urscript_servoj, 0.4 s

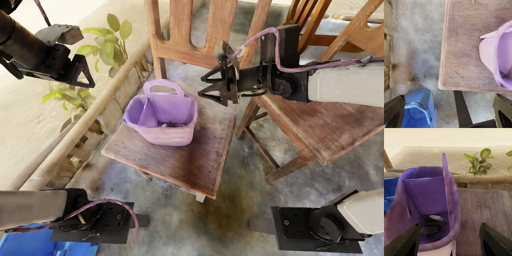R joints 27 94 56 8 -52 -21, 316 -3 721, 12 94 -31, 99 -14 -6, 54. L joints 5 81 88 -81 7 18, 281 315 769, 28 -9 -96, -25 -97 2, 80. Camera -5 16 1034, 51 3 -86, 3 -100 -2
servoj([0.4655, 1.6358, 0.9750, 0.1340, -0.9129, -0.3695]) # right
rq_move(101) # right
servoj([0.0920, 1.4199, 1.5444, -1.4221, 0.1160, 0.3192]) # left
rq_move(27) # left

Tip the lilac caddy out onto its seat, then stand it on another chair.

servoj([0.4732, 1.6464, 0.9656, 0.2014, -0.9471, -0.3825]) # right
servoj([0.0900, 1.3921, 1.5270, -1.3845, 0.0970, 0.2754]) # left
rq_move(26) # left
